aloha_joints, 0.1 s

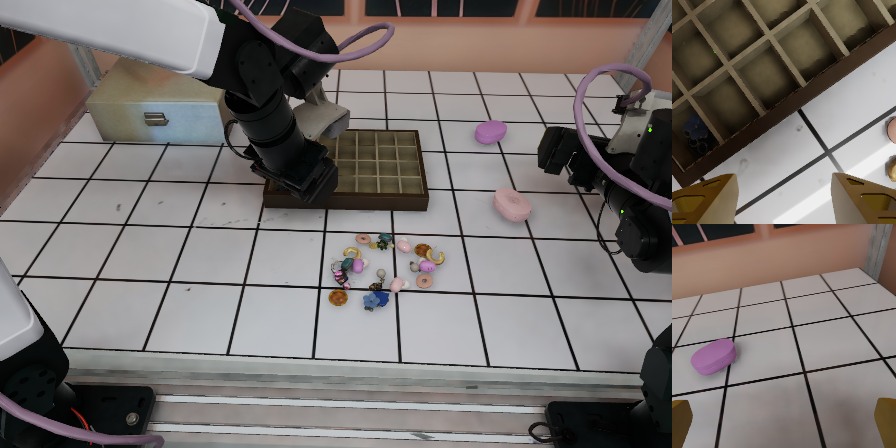R joints -5 90 12 65 2 7, 362 -337 101, 97 -11 -22, -13 -98 -11, 93. L joints -41 98 65 -35 -3 -5, 297 66 73, 31 -20 -93, -56 -83 -2, 41. Camera -151 4 468, 69 3 -72, 3 -100 -1
[-0.711, 1.706, 1.129, -0.615, -0.053, -0.089, 0.44, -0.082, 1.562, 0.208, 1.134, 0.036, 0.128, 1.00]

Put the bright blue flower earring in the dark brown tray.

[-0.822, 1.718, 1.215, -0.803, -0.068, -0.158, 0.45, -0.082, 1.562, 0.208, 1.134, 0.036, 0.128, 1.00]
